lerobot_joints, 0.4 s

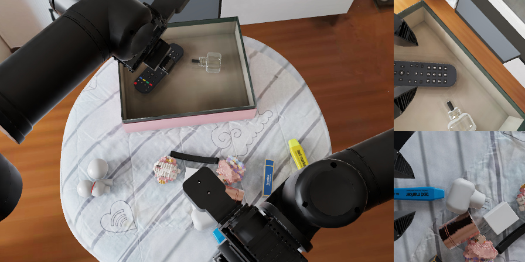R joints -83 -39 107 -138 -147 20 -78, 212 -52 62, 8 4 -100, 54 -84 0, 45. L joints -86 11 -89 -58 78 66 10, 629 42 68, 42 -9 -91, -67 -70 -24, 58. Camera 157 28 754, 38 -7 -92, -17 -99 0
{"right_j1.pos": -83.0, "right_j2.pos": -38.6, "right_j3.pos": 106.8, "right_j4.pos": -138.2, "right_j5.pos": -147.4, "right_j6.pos": 19.7, "right_j7.pos": -77.9, "right_grip.pos": 48, "left_j1.pos": -86.4, "left_j2.pos": 10.7, "left_j3.pos": -88.6, "left_j4.pos": -57.6, "left_j5.pos": 78.2, "left_j6.pos": 65.6, "left_j7.pos": 10.4, "left_grip.pos": 61}

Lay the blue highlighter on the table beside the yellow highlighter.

{"right_j1.pos": -85.8, "right_j2.pos": -37.9, "right_j3.pos": 109.4, "right_j4.pos": -138.6, "right_j5.pos": -147.8, "right_j6.pos": 18.2, "right_j7.pos": -75.9, "right_grip.pos": 47, "left_j1.pos": -87.9, "left_j2.pos": 11.1, "left_j3.pos": -87.5, "left_j4.pos": -58.6, "left_j5.pos": 79.5, "left_j6.pos": 67.5, "left_j7.pos": 11.2, "left_grip.pos": 62}
